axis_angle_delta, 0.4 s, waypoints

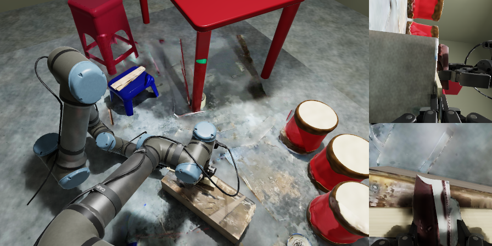R 502 -86 128, -2 -2 -100, 57 -82 0, 51. L 415 27 97, 57 -81 15, 1 19 98, 6. Camera 260 -400 1034, 29 51 -81, 87 -49 0

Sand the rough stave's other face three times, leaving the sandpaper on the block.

right position: -1.6 2.2 -0.1; rotation: 0.81 0.10 -0.58 0.1; gripper: 1.1
left position: 0.0 0.0 0.0; rotation: 0.49 -0.82 -0.30 0.1; gripper: 0.0
